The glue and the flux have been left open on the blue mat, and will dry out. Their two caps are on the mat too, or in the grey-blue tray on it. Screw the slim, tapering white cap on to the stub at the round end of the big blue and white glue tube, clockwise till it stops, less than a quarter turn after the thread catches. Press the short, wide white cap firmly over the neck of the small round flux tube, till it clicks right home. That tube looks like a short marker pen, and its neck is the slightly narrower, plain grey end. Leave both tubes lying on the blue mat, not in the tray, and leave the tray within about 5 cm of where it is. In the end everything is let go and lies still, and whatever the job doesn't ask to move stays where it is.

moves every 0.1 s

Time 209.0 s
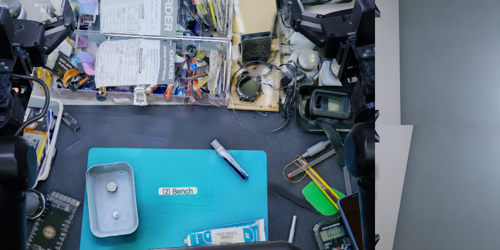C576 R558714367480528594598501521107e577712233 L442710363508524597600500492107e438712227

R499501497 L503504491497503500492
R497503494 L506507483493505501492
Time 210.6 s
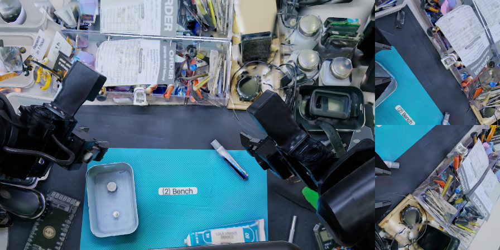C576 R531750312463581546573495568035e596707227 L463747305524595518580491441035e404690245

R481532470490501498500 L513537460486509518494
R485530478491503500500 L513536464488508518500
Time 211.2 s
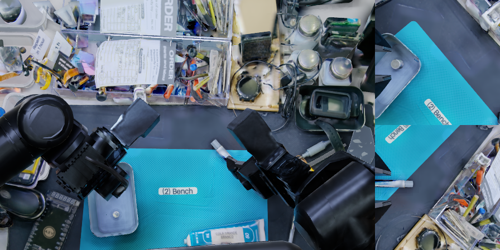C576 R526759305465585539575500567035e591709224 L468761292500600500575500434032e411688258

hold
hold
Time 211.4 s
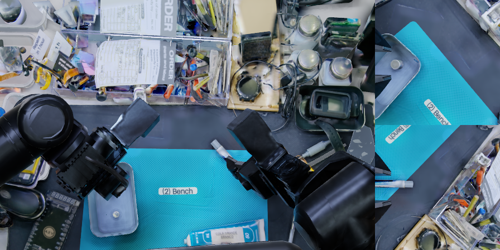C576 R526759304465585539574500567035e591709224 L468761292500600500575500434032e411688258

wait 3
R498512498 L499513497500499500500
R495525496502500501500 L498526494500498500500
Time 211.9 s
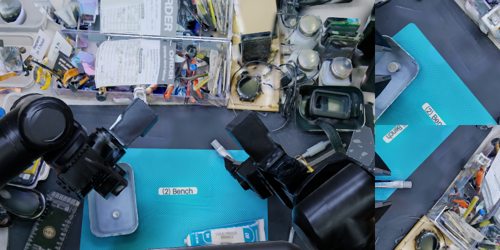C576 R525762305464584541575499567035e591709223 L467764293500600502576501435032e411689257

R497534493 L500533491e502505496
R501537492 L501533494e502500502
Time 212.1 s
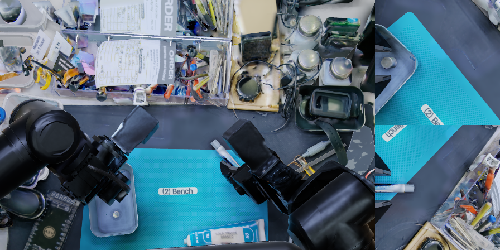C576 R524769304464583541575500567035e591709221 L468771291501600501577500436032e411690255

R503526497 L498523498
R503517498 L499514498
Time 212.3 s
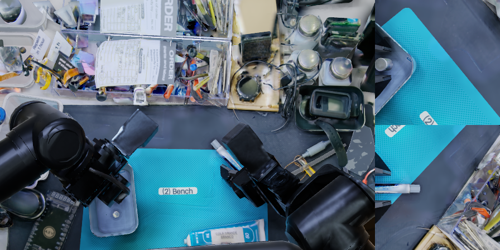C576 R524773303464584541575500567035e591709220 L467775291500600501576501436032e412690256

R502507500500500500466 L502506499499500500468
R502503499499500500466 L501503498499500500468e498492508
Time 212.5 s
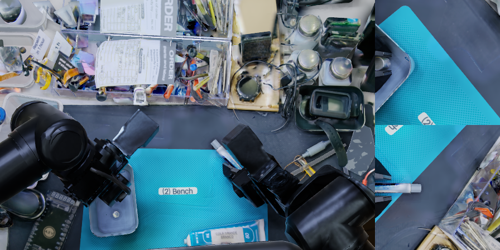C576 R524774303464584541575500567016e591709220 L467776291501600500577500436018e412690256

R502501499500499500478 L501502498499500500481e497492508
R502501500500500499491 L498501499500500501483
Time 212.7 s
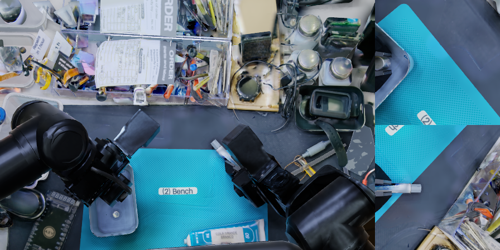C576 R525774303464584541574500567010e591709220 L468776291501600500577500436018e411688258

R502501500500500499491 L498501499500500501483
R501500500499500500491 L499501499500500501483
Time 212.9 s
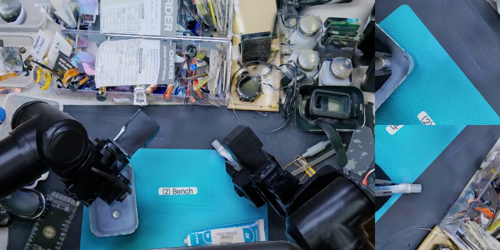C576 R525775303464584541574500567010e591709220 L467776291500600500577500436018e411688258

hold
hold
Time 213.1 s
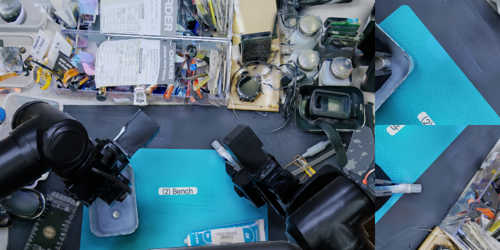C576 R525775303464584540574500567010e591709221 L467776291500600501577500436018e411688258

hold
hold
R500487500 L500493499
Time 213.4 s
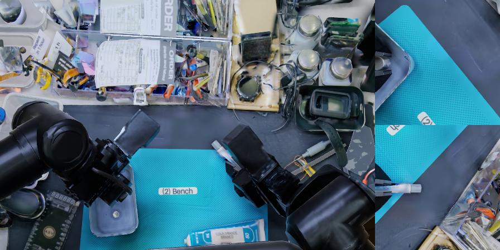C576 R525774303464585539574500567010e591709221 L467776290500600500577500436018e411688258

R500474500 L500486499
R496458501503499501491 L503475505495498493490
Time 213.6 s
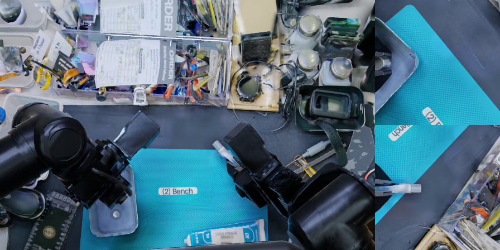C576 R525768302464585539574500567010e592709221 L468773289502600497577497436018e410687258

R494451500504499502491 L507467509490496487490e489477515
R490459497511497506491 L508465516487495484490e492473520
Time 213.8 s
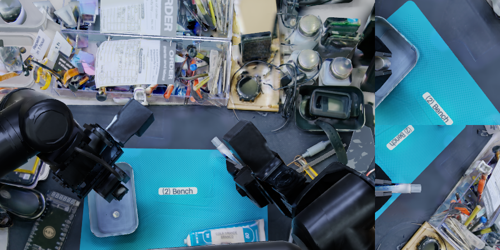C576 R523758303461581543573499568010e593708219 L471766290514598487577481440018e409683261

R487470495518496510491 L510468518485495483490
R488487483518494511491 L513469519484494483490
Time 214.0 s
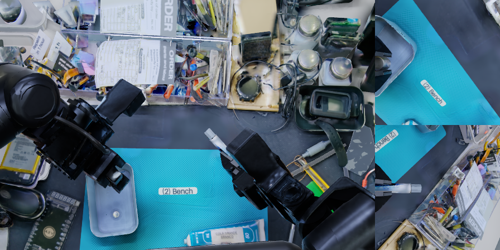C576 R520751303453570554571494570010e598705214 L473760292527593475576463446018e409679265

R486494479518493511491 L518468520484493482490
R485503477517494510491 L522466521484493481490e513481524
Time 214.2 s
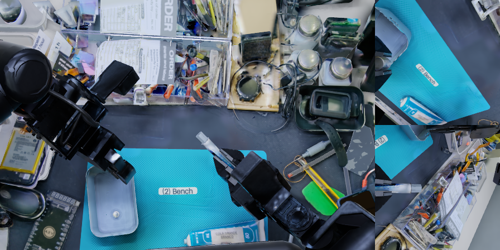C576 R517748301445556561569490572010e603701207 L477753295542584465571446456018e411677269

R482505476517494511491 L525465521484494481490e516478526
R480508477512495508491 L526469520485495483490
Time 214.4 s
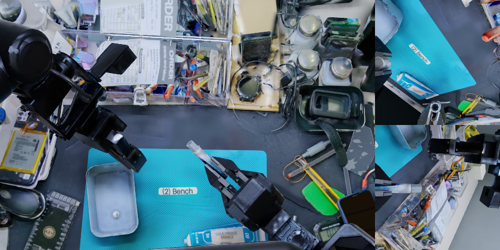C576 R513749297438544565567486573010e605699203 L483746299556572458564431467018e415673274

R479510480507497505491 L530470516485495483490
R480503489504498503492 L526483508490497489490
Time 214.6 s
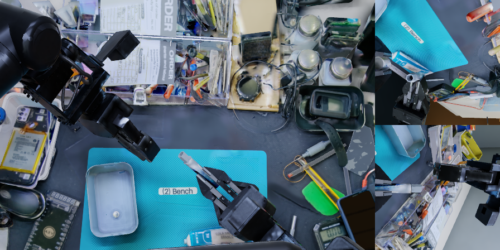C576 R509750293436539566566484574010e604699202 L489741301565560453556421476018e419672277

R483500495 L521495502495499495490e514493511
R490496501 L512499499e506494506
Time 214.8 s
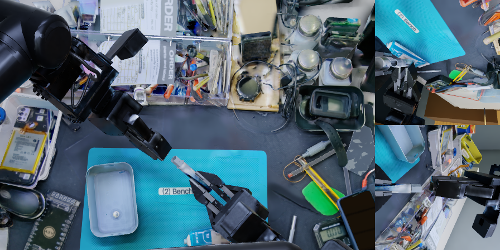C576 R506751292435539565565484574010e602700202 L493740301567556452553418479018e422671279

R495496501
R498498500 L500498502
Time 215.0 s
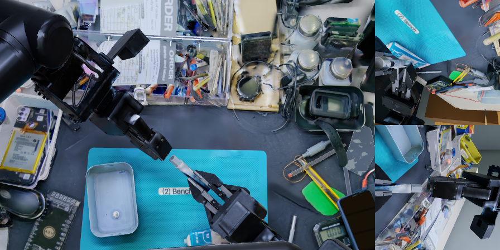C576 R506750293435539566565484574010e602700202 L493740301567556452554418479018e422671280

R498498500 L501498501
R498498500 L501498502
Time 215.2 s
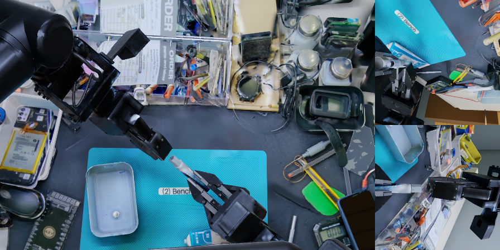C576 R506750293435539566565484574010e602700202 L493740301567557452554418479018e422671280

hold
hold
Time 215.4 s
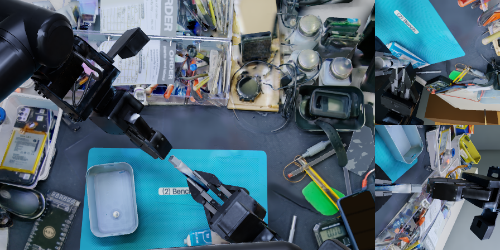C576 R506750293435538566565484574010e602700202 L493740301567557452554418479018e422671280

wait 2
L502502498
R500500500500501501492 L505504496499499499490
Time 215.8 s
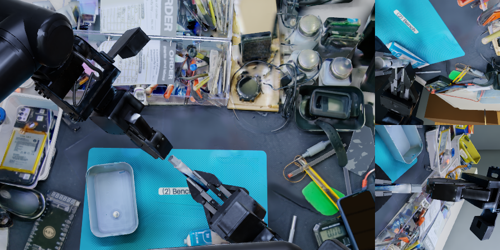C576 R506750293435538566566484574010e602700202 L494740301567556452554418479018e423671280

L507507494
R501502499 L507508494e501497502
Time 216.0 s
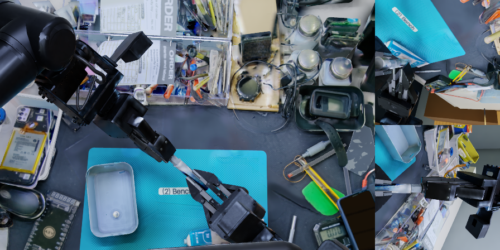C576 R505749293435537566566484573010e602701202 L495742300568555452553418480018e423672279

R501502499 L509509493e501496503
L508510492
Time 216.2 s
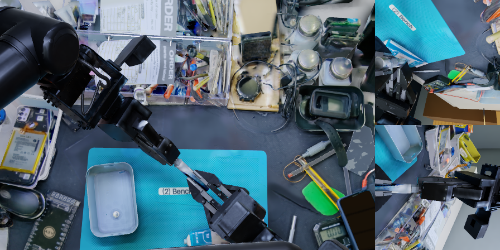C576 R506750293436538566566485573010e602700202 L497743299568556452553418480018e423671280

L512511490
R499498501 L515512488
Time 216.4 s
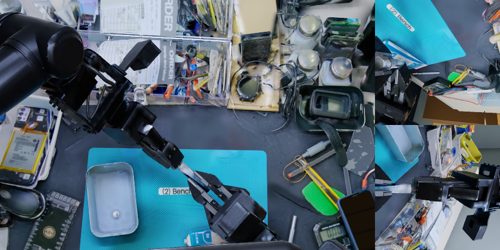C576 R506751292436539566566485573010e602700202 L498746298567557453554419480018e424672280

R498497501 L511507490
R497493502 L508502492
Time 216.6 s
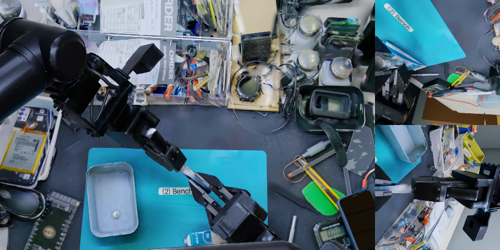C576 R507752292436540566566485573010e602700202 L499747297567557453555419480018e424673279

R496492502 L506500494e501498502
R496492503 L506500494e501498502
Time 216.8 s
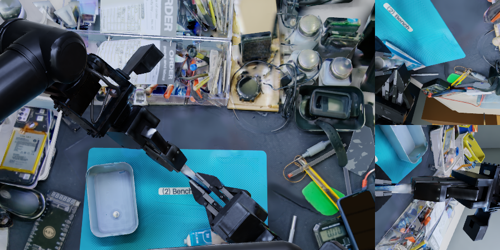C576 R507753292436540566566485573010e602700202 L499747297568557453555419480018e424672280

R496491503502499502492 L505499494
R496491503502499502492 L506499494
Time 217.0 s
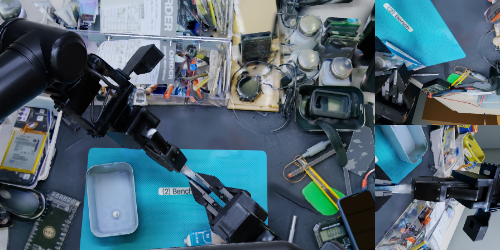C576 R507752292436540566566485574010e602700202 L499747297567557453555419480017e424672280

R496491503502499502492 L506499495
R496491503502500502492 L505499495
R496491503502500502492 L505499495
R496491503502500502492 L506499495
R496491503 L505499495
R496491503 L505499495
R496491503 L505499495
R498496502501500501492 L503500497500500499514
R500500500500500500492 L500500500500500500514
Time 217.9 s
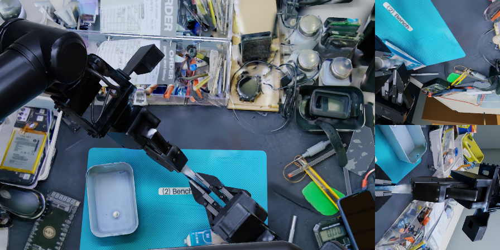C576 R507752292436539566566485574009e602700202 L500747297568557453554418480023e424672280

L499500500500500500511
R501503500
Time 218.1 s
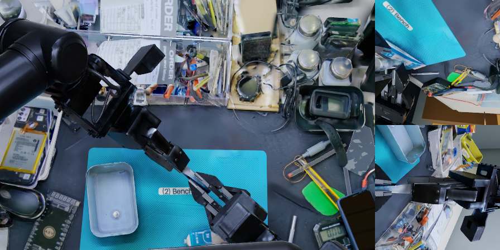C576 R506751292436539566566485574009e602700202 L500747297568557453554418480030e424672280

R501509496498501499492 L492495505502500503500
R502515492498502499492 L485490509505501505500e490482505
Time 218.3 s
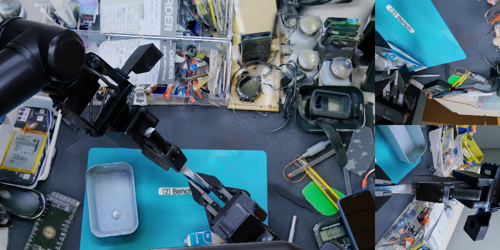C576 R507753291436540566567485573009e601700201 L498745298566559454556420479030e422670280

R501517494493503496492 L481492508511503510500e482478502
R500516499488504493492 L478499503516505517500
